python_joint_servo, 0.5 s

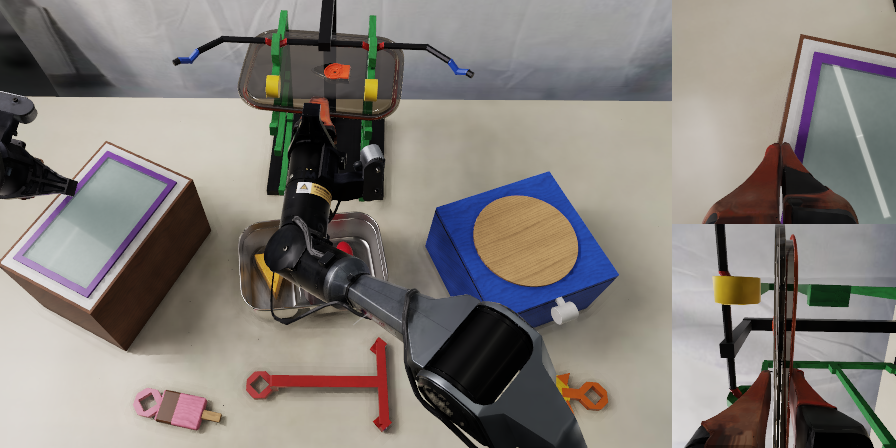R joints 48 127 -91 71 -58 36, 506 1 245, 100 -9 -1, -1 0 -100, 14. L joints 21 103 -87 -17 59 39, 426 373 191, 40 -10 -91, -25 -97 0, 0. Camera -20 -20 849, 50 0 -86, 1 -100 0
right.servo_j([0.835, 2.213, -1.596, 1.247, -1.010, 0.633])
right.gripper.move(0.014)
left.servo_j([0.374, 1.802, -1.523, -0.298, 1.037, 0.676])
left.gripper.move(0.000)

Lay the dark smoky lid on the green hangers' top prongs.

right.servo_j([0.846, 2.252, -1.593, 1.238, -1.056, 0.674])
right.gripper.move(0.000)
